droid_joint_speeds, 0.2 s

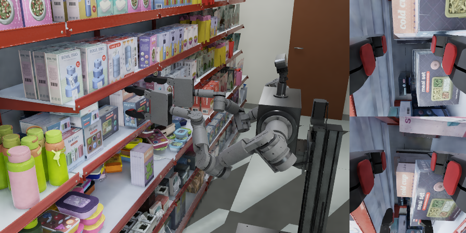R joints 148 -84 36 94 -22 -70 -33, 861 -252 183, 100 4 -1, -1 -2 -100, 106. L joints -136 -108 152 -74 42 54 24, 885 -30 180, 95 -31 0, 2 7 -100, 106. Torso joints 547. Base. Camera 59 1697 774, 29 -89 -34, -95 -31 0

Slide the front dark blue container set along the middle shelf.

[0.07, -0.10, -0.06, -0.13, -0.03, -0.04, -0.02, 0.00, -0.03, 0.05, 0.02, -0.07, -0.05, 0.14, 0.13, 0.00, 0.000, 0.000, 0.000, 0.00]
